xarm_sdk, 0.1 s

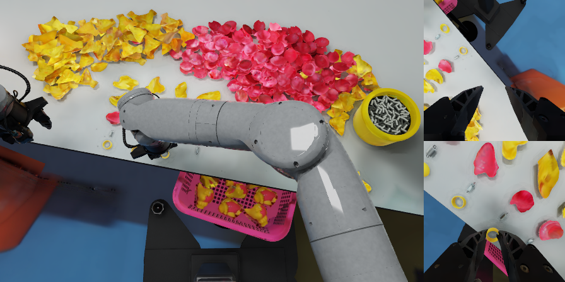R 364 148 35, 1 1 -100, 51 -86 0, 23. L 389 457 132, 0 0 -100, -64 76 1, 43. Camera 129 1 853, 32 1 -95, 1 -100 -1
right.set_servo_cartesian([364.4, 147.6, 35.4, -179.9, -0.5, 30.6])
right.set_gripper_position(249)
left.set_servo_cartesian([389.0, 457.2, 132.1, 179.7, 0.1, -139.9])
left.set_gripper_position(463)

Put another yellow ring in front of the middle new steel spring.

right.set_servo_cartesian([364.0, 148.6, 17.4, -180.1, -0.3, 30.6])
right.set_gripper_position(0)
left.set_servo_cartesian([388.8, 457.2, 132.0, 179.7, 0.1, -139.8])
left.set_gripper_position(465)
